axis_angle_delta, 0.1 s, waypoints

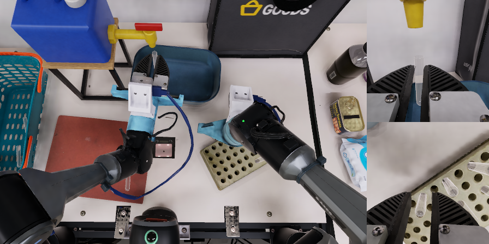R 262 -143 212, 17 -1 -99, -10 -99 -1, 24. L 425 47 295, 99 -14 -3, -15 -99 -3, 9. Camera 112 -23 849, 28 0 -96, 0 -100 0

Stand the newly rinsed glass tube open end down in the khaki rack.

right position: 0.0 0.0 1.9; rotation: -0.49 -0.79 -0.37 0.5; gripper: 2.6
left position: 0.2 0.0 0.8; rotation: -0.61 -0.64 0.47 2.0; gripper: 0.0
